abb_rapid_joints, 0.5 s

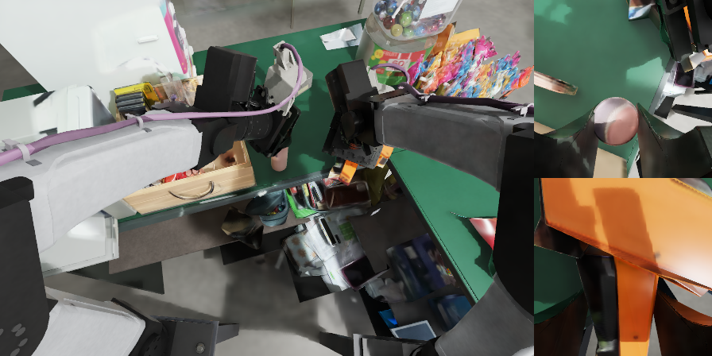R joints 21 110 69 -25 21 37, 393 -120 28, 48 -19 -86, -35 -94 2, 58. L joints -21 94 56 -2 21 16, 380 28 109, 53 -59 -60, -74 -68 2, 32. Camera 51 17 571, 45 6 -89, 8 -100 -3
T_ROB_R: MoveAbsJ [21.4,110.4,69.4,-25.5,20.5,37.1], vmax, fine, tool0;
T_ROB_R: g_MoveTo 57.9;
T_ROB_L: MoveAbsJ [-21.0,94.4,56.3,-2.5,21.5,16.0], vmax, fine, tool0;
T_ROB_L: g_MoveTo 32.1;

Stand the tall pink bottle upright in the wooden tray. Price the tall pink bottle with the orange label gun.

T_ROB_R: MoveAbsJ [18.7,106.2,65.2,-23.6,18.3,6.8], vmax, fine, tool0;
T_ROB_R: g_MoveTo 16.3;
T_ROB_L: MoveAbsJ [-19.2,91.4,75.4,-24.3,22.9,17.2], vmax, fine, tool0;
T_ROB_L: g_MoveTo 17.3;
